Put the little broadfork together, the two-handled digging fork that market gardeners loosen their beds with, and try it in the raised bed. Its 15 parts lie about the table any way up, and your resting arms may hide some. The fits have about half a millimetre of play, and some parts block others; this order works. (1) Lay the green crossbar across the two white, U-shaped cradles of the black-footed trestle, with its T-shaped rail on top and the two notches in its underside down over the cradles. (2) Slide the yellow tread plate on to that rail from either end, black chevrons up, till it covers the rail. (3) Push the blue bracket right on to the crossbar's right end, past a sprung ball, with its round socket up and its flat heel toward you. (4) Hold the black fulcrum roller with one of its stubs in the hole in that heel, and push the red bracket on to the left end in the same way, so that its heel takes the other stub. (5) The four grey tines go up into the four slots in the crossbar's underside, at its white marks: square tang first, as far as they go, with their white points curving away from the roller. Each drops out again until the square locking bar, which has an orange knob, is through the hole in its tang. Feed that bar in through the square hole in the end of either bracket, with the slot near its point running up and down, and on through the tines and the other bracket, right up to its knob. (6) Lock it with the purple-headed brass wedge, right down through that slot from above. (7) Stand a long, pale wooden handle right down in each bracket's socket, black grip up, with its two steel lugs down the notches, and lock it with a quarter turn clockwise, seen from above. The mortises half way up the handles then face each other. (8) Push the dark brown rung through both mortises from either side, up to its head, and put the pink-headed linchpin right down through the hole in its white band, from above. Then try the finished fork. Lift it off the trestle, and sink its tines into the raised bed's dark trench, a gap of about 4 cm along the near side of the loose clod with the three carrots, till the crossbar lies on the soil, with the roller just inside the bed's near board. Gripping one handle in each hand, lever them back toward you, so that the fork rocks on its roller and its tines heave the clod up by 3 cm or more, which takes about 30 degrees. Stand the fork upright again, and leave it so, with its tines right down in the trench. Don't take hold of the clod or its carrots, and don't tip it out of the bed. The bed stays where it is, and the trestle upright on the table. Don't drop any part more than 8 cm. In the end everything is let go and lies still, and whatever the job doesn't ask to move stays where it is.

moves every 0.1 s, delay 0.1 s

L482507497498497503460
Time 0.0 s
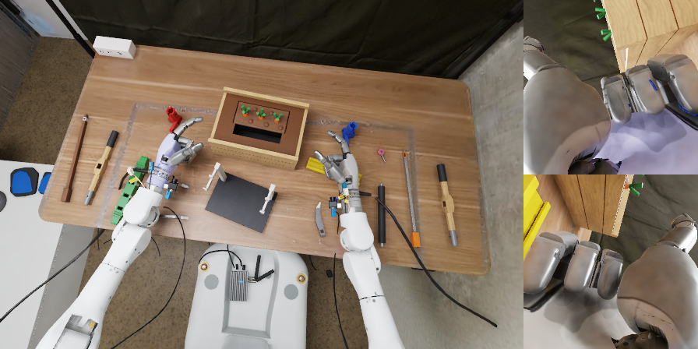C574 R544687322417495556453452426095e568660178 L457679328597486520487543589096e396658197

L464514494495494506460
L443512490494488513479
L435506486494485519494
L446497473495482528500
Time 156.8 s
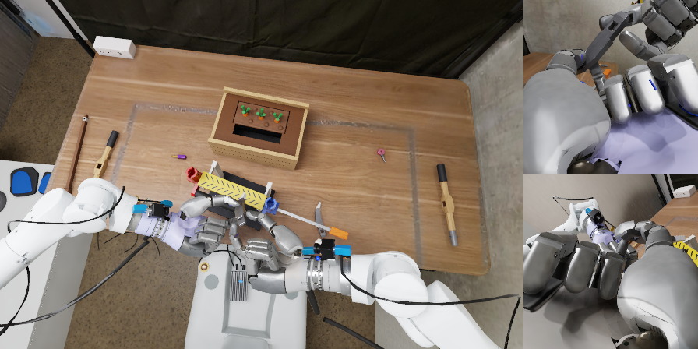C574 R491631261438490578578484560025e606614170 L489641271589465530546556430005e367617212

R526503487e503481471
R524505486e496519468
R520512494487509509500
R515518501475517519500 Le498493502
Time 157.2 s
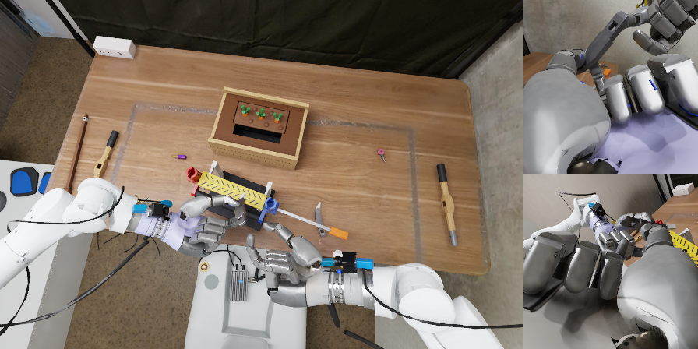C574 R500632257440491579580488559025e606612160 L489641271589465530546556431005e366617212

R513521501470519524510e487535466 L491519495497499500497e495494495
R513518500469519525510e486530467 L483538488493498502497
R515514502469518525505 L474556482488496504497
R516512502469517525500 L471560479487495503497
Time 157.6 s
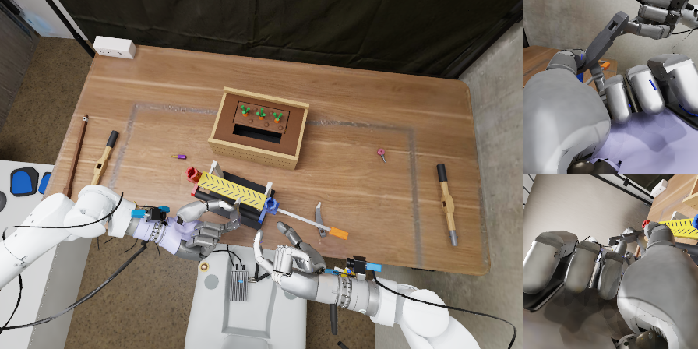C574 R505639258463511592588537530034e602624147 L485649269588468534547552428005e364615209

R518509503469516525500 L465561478485492502497
R518508502469515526500 L461559479483490501497
R521506502470514527500 L464553490479484494497
R523506501470514527500 L470546501476479488497
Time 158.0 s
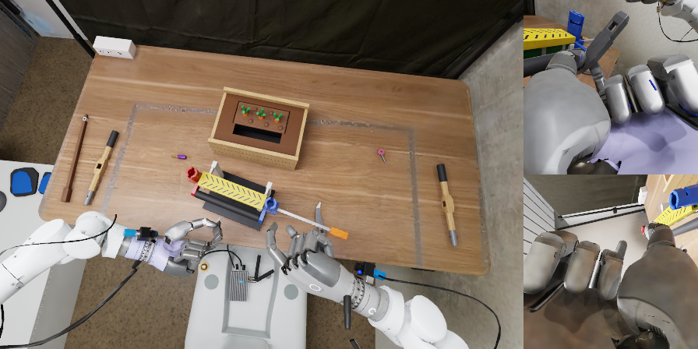C574 R512641259474541587567573486034e597629137 L471670263582476552557536426005e361616201

R526505501471513527500 L489552505475476486497
R527505500471512529500 L505558506475474485497e514547482
R533508501471511530500 L508554502480478490497e513542482
R537511500472511529500 L501547502485481495497
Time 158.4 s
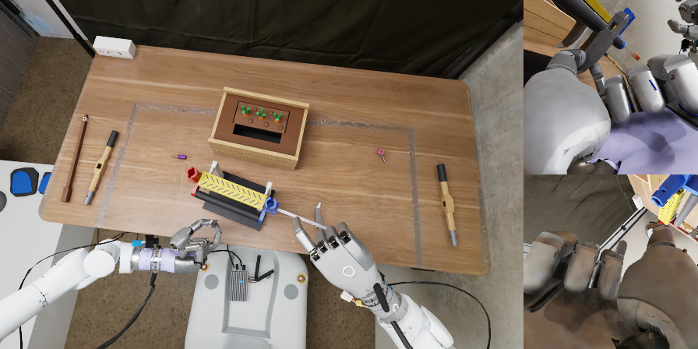C574 R522642259464562570526578443034e593631129 L467689267555485582583501444005e363627195

R544518500472512529500 L498525503493490498497
R547524498472512530500 L501509498498498499497
R550536495472512530500
R550544493473512529500e491501487
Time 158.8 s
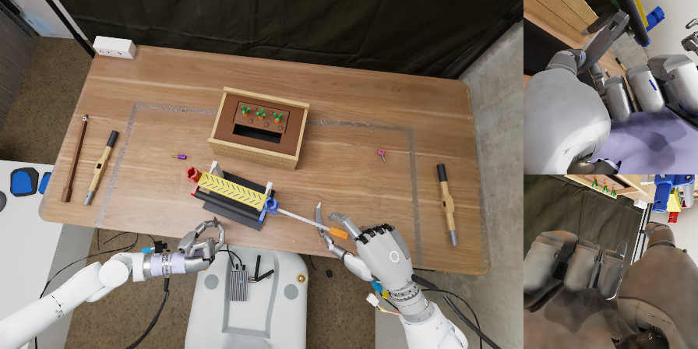C574 R540649259444566550483551415034e590630123 L467698268544492589589493456005e366633192

R544549490475511526500e490504489
R536549488478509524500
R525542488483506519500
R518536489487505514500
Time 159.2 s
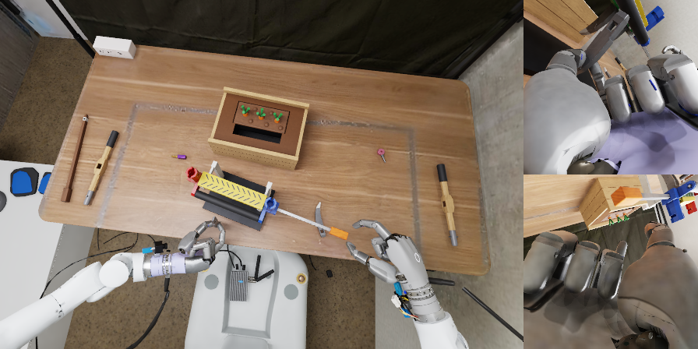C574 R556666255427556539459510409034e588630119 L467698267544491589589493455005e366633192

R507519494493502507500
R502507498498501502500
hold
hold
